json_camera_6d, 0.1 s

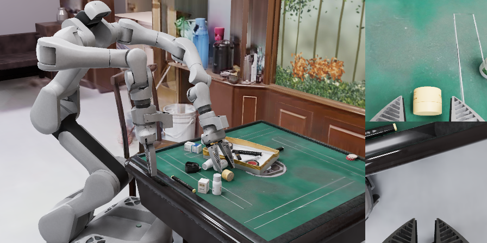R -107 175 1550, 11 96 26, 31 22 -92, 22. L 179 189 1797, 33 93 -14, -80 20 -57, 56. Camera 847, 0 -94 -34
{"right": {"position": [-0.107, 0.175, 1.550], "rotation": [0.943, -0.188, 0.275, 0.313, 0.216, -0.925], "gripper": 0.022}, "left": {"position": [0.179, 0.189, 1.797], "rotation": [0.503, -0.298, -0.812, -0.798, 0.201, -0.568], "gripper": 0.056}}

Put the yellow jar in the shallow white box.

{"right": {"position": [-0.107, 0.175, 1.550], "rotation": [0.943, -0.187, 0.275, 0.312, 0.217, -0.925], "gripper": 0.023}, "left": {"position": [0.184, 0.211, 1.794], "rotation": [0.499, -0.296, -0.814, -0.800, 0.203, -0.564], "gripper": 0.057}}
